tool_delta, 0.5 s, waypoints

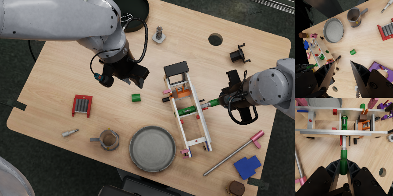R 216 854 247, -33 94 12, -28 -22 94, 10. L -32 785 280, 31 93 -21, -82 37 44, 39. Camera 937, 0 96 29, 100 0 0

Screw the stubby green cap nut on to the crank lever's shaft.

R500500500500500500490 L520541510498480559501
